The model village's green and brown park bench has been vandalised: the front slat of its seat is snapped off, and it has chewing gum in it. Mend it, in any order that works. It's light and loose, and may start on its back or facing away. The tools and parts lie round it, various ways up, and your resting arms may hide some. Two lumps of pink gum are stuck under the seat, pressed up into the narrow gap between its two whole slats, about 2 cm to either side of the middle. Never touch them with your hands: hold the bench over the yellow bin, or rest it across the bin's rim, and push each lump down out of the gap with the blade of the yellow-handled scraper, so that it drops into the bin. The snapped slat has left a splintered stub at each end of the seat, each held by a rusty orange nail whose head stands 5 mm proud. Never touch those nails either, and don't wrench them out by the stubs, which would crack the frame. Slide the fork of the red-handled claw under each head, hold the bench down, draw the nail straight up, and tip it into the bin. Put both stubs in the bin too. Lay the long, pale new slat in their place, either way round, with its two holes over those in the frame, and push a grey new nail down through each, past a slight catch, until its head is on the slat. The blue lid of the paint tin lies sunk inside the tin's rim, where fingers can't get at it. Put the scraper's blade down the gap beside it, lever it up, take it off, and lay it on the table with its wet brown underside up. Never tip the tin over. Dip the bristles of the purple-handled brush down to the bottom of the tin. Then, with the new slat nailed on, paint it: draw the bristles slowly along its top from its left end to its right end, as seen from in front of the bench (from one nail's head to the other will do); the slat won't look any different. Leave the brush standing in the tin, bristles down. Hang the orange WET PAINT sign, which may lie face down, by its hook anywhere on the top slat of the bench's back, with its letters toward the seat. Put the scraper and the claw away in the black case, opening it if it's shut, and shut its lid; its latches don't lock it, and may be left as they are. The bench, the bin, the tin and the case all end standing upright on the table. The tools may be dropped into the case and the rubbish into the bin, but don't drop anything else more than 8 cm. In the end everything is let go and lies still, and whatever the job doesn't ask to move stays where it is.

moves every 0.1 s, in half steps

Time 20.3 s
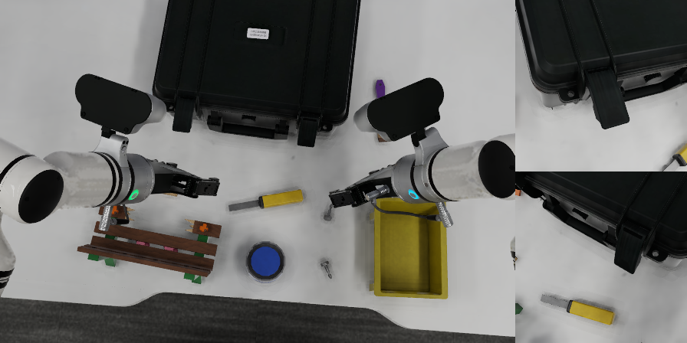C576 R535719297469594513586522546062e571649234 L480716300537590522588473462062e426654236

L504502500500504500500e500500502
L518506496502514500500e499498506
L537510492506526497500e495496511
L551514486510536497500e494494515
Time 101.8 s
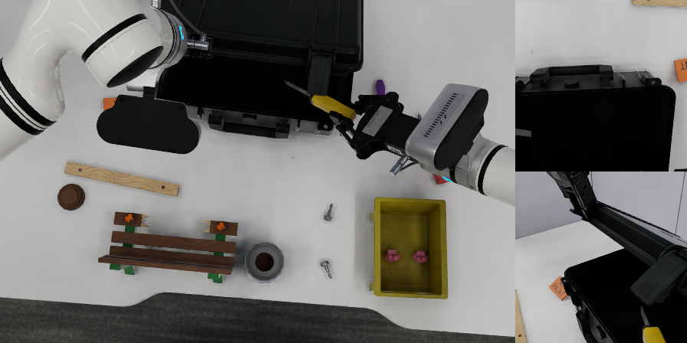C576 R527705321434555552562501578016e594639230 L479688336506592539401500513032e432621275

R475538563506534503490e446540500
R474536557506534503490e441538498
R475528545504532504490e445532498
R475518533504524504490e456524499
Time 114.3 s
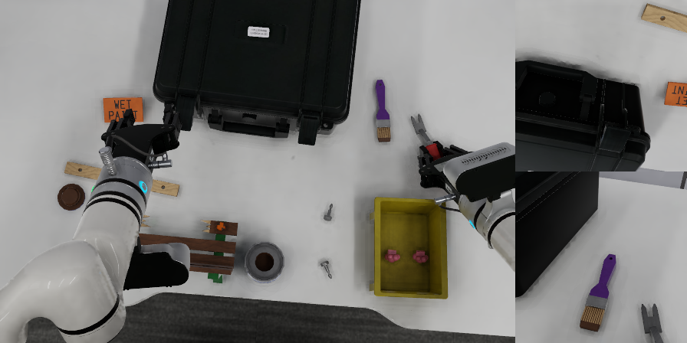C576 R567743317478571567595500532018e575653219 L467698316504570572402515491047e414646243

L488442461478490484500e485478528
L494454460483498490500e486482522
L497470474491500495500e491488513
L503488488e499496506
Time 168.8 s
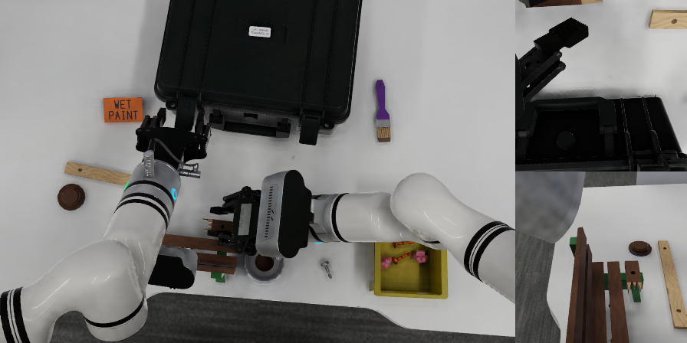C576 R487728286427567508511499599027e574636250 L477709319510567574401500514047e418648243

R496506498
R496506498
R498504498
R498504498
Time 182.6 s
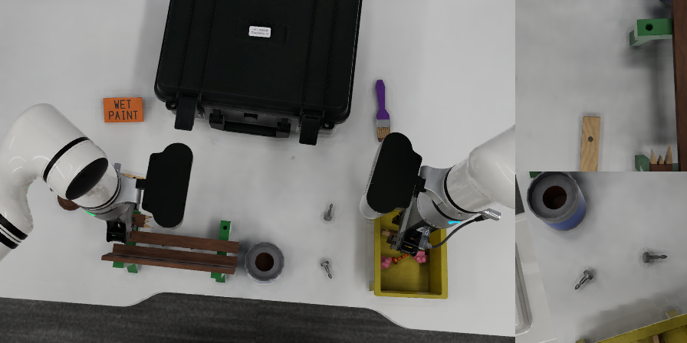C576 R550729283485599492532512594025e591622252 L457731289500600500489500401025e421645251

L500488502
L498494502
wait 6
L500502500
L500506500
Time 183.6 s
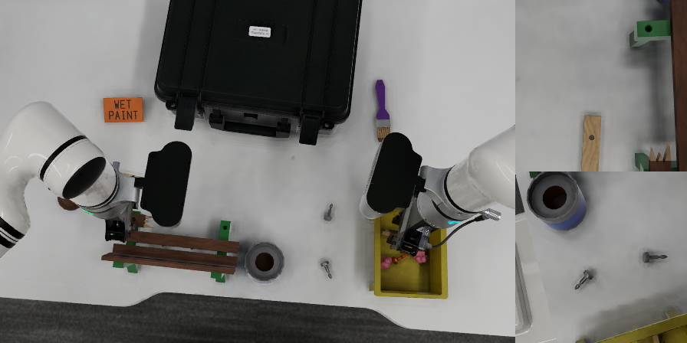C576 R550729283485599492532512594025e591622252 L457730289500600500489500401025e421645251

L502508498
L502508498
L502508498
L500508498
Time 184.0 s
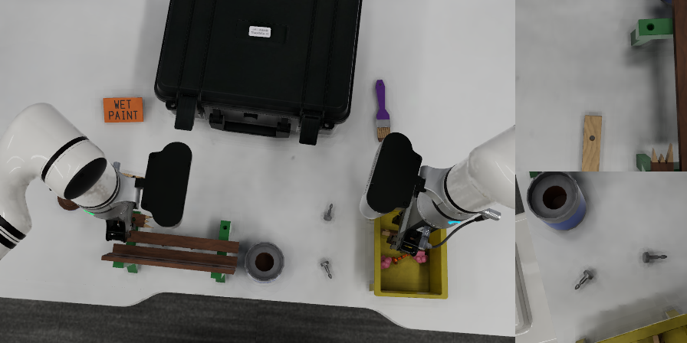C576 R550729283485599492532512594025e591622252 L457731289500600500489500401025e421645251

L502510498
L502510498
L502510498
L502510498
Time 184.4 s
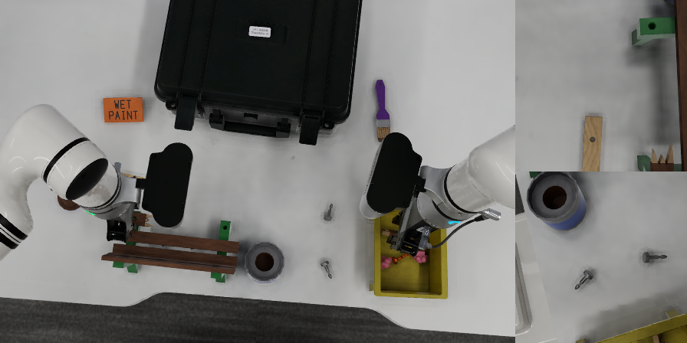C576 R550729283485599492532512594025e591622252 L457732290500600501489501401025e421645251

L500506496
hold
hold
hold
L500502498500500500474
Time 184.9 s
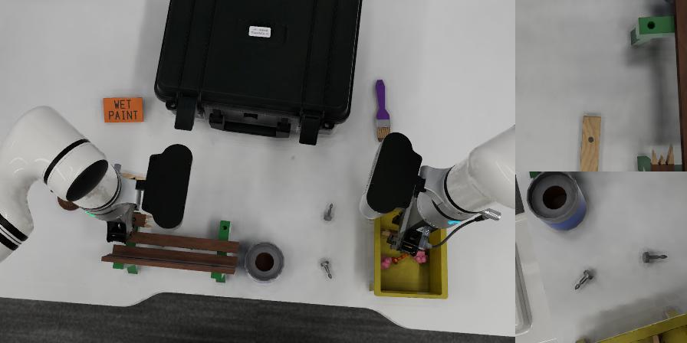C576 R550729283485599492532512594025e591622252 L457732289500600500489500401021e421646250

L502502500500500500474
L502500500500500500484
L502500500500500500484
L502500500500500500484
hold
L502488500
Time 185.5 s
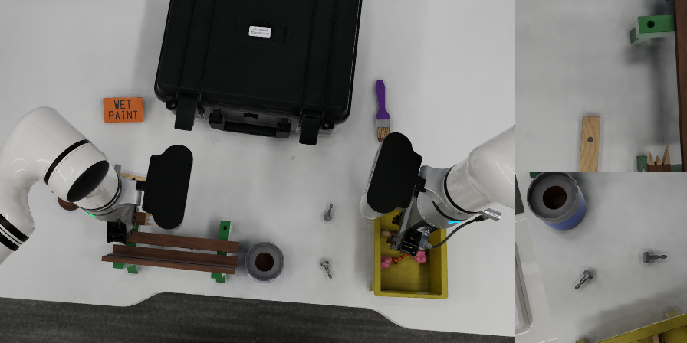C576 R550729283485599492532512594025e591622252 L457732289500600500489500401017e421646250

L500478500
L496470502
L492470503
L496482502
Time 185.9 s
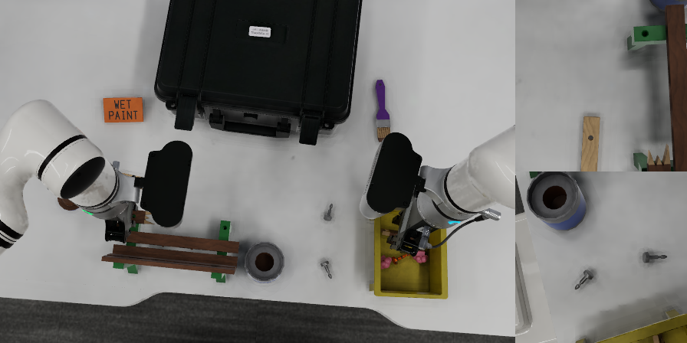C576 R550729283485599492532512594025e591622252 L457727289500600500489500401017e421645251

L494494501
L494498501
L494498501
L494498501
L494498501
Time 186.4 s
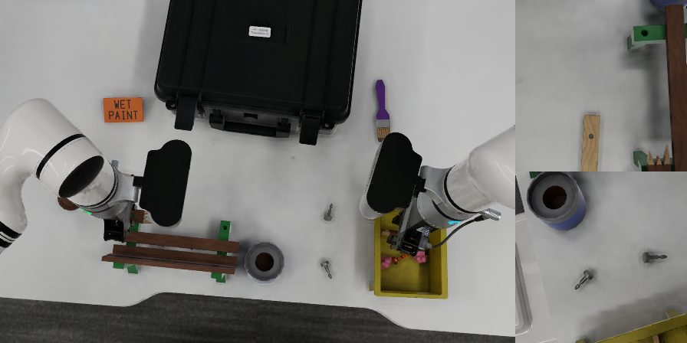C576 R550729283485599492532512594025e591622251 L457727289500600500489500401017e420645251

hold
hold
hold
R524492499e515498490
R576472498e547492467
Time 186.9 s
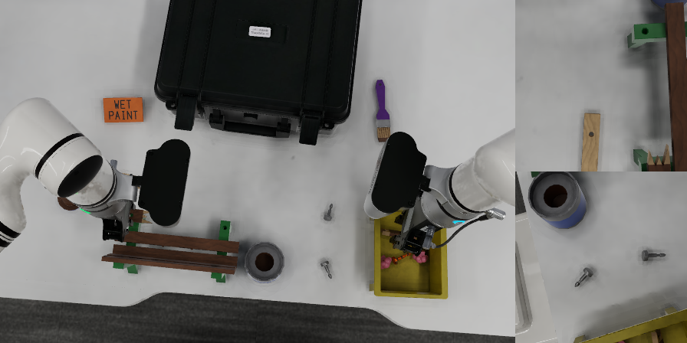C576 R551729283484598493531512594025e592622251 L457727289500600500489500401017e420644251

R626456490e570484446
R619462487e561484449
R563482489e529492473
R513496494
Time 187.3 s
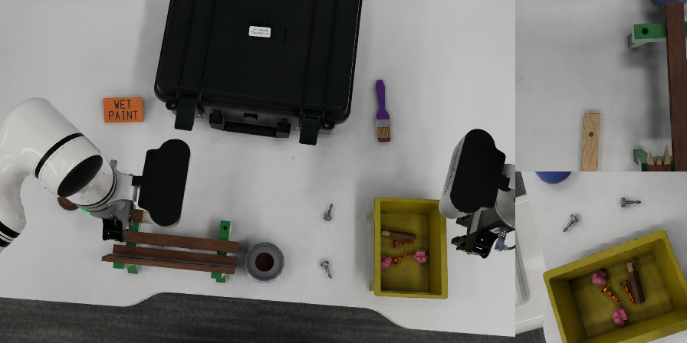C576 R570722281485599493532512594025e602620243 L457727289500600500489500401017e420644251

hold
hold
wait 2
L514502502500506498490e502500504
L551502504501522490490e510496513
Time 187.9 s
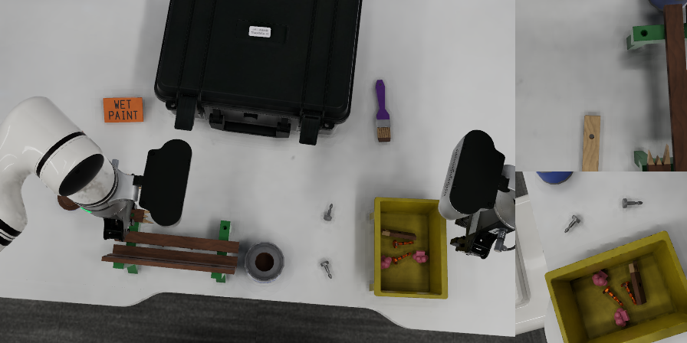C576 R570722281485599492532512594025e602620242 L457727289500600500488500401017e420644252

L601500507504540479490e519490524
L643498504507556471490e530486533
L669492497510568467490e539480540
L680486488512572464490e545474545
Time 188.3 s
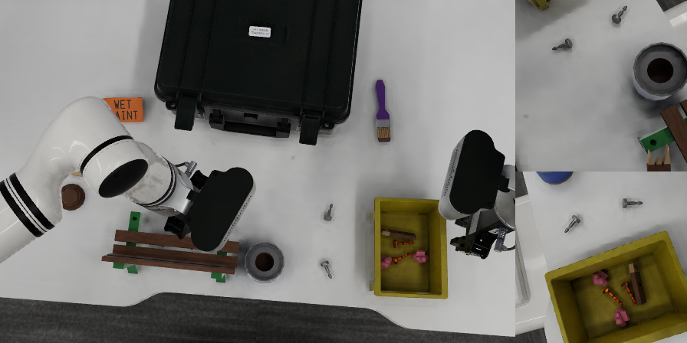C576 R570722281485599493532512594025e602620242 L488726289522597501446513417017e427641259

L677478482514570464490e551470545
L665474482519564468490e553468542
L647474484521558470490e552468536
L625474486521550473490e550470531
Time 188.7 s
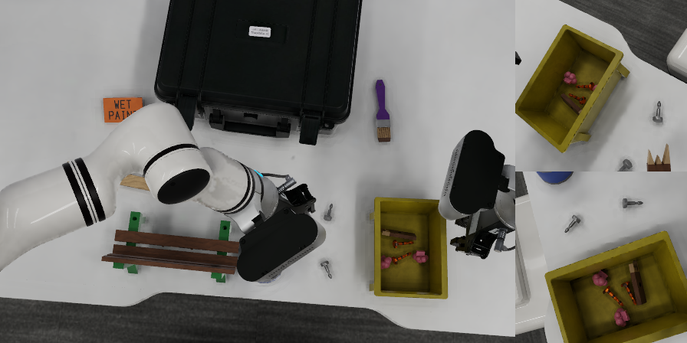C576 R570722281485599492532512594025e602620242 L520721286544590498421537451017e436634267

L598476493520538480490e543472523
L574480498516528484490e534478516
L542488501509516491490e521488510
L516496500504506498490e510496503
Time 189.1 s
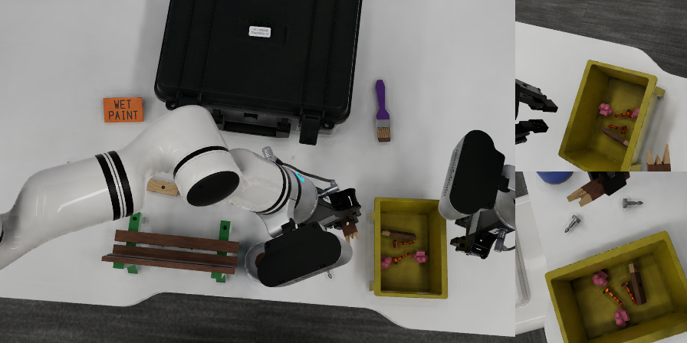C576 R570722281485599492532512594025e602620242 L532717286552586498418549469017e442631270

L506500499
hold
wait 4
L512506499502502498490e506504497
L542516495509508491490e527506493
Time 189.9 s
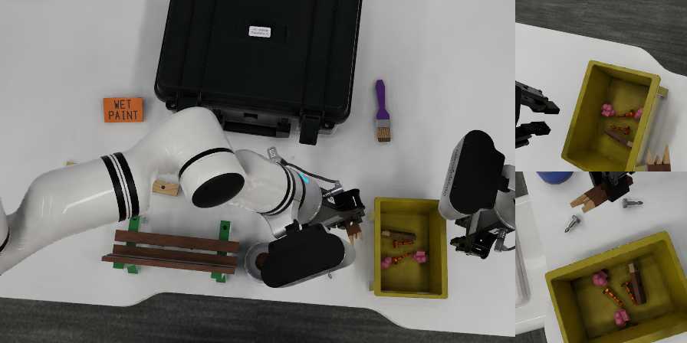C576 R570722281485599492532512594025e602620242 L535718286553585499418550472017e444631269

L573522490517516486490e549508490
L587524490523518485490e563508485
L578518497525516487490e559506483
L552512500519512492490e539504488
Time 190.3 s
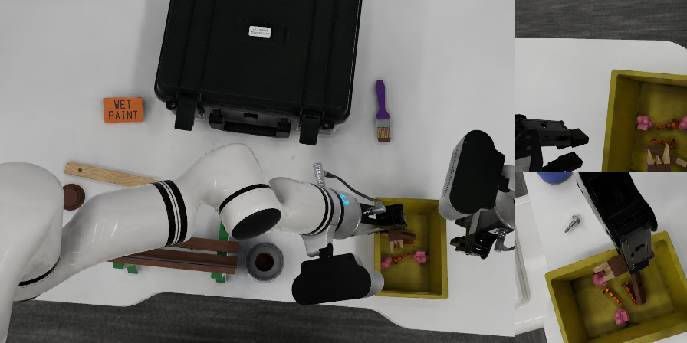C576 R570722281485599492532512594025e602620242 L550723285560580505421561491017e454632267

L522504502508504497490e517502494
L504500500
hold
hold
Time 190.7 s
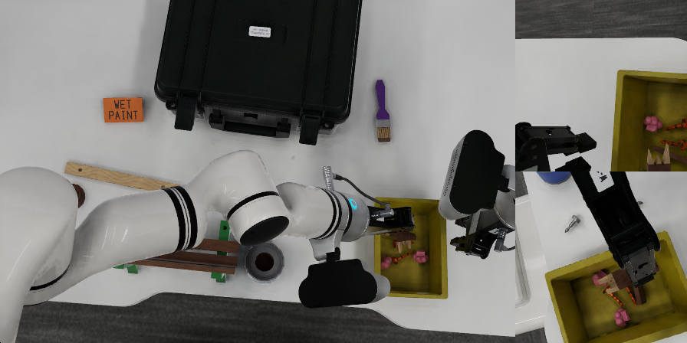C576 R570722281485599492532512594025e602620242 L552723285561579506421561493017e456632266

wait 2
L498500502500500500514
L498500500500500500508
L500500500500498500506
hold
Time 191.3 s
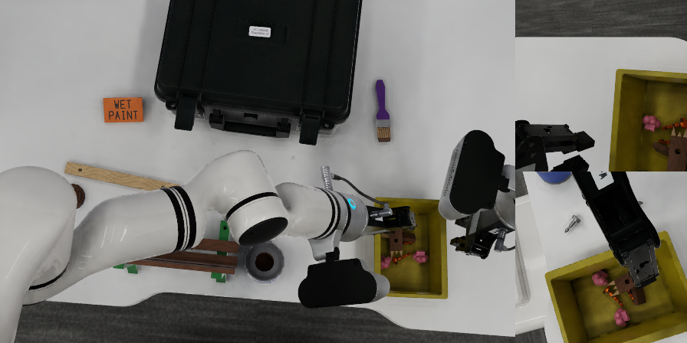C576 R570722281485599492532512594025e602620242 L551723285561579506421561492025e455632266

hold
hold
hold
L489502507496496500500e494500503
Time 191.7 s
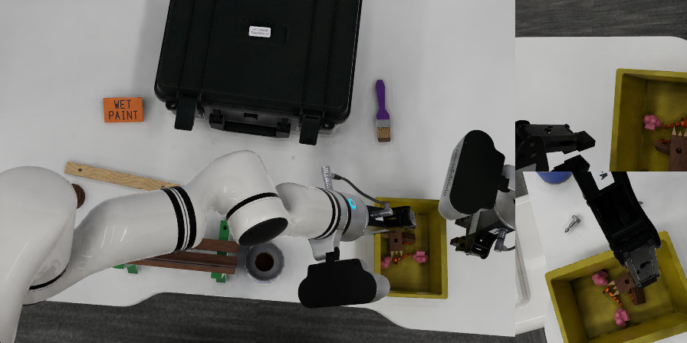C576 R570722281485599492532512594025e602620242 L551723285561579506421561492025e454632267

L450508524489488509500e477494511
L396516544478474519500e454484523
L349516557473462527500e433472532
L311512555468452534500e417464531
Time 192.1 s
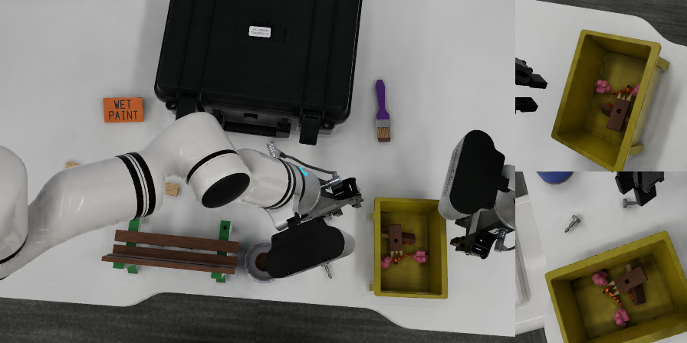C576 R570722281485599492532512594025e602620242 L533725292551586504418550471025e447629270

L284502544464448538500e407458529
L272488527464446538500e402452521
L275474507466444538500e403448511
L292466489470448538500e412448504
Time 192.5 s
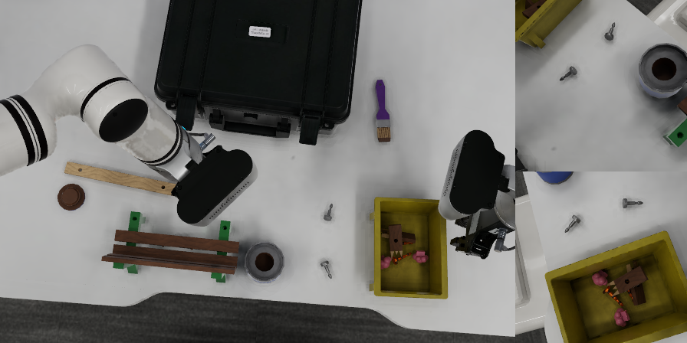C576 R570722281485599492532512594025e602620242 L488723298526597496429516431025e428620275

L323462480475456533500e427454498
L365466477481466526500e445464494
L417476481488480515500e467478496
L469490491495492507500e486492498
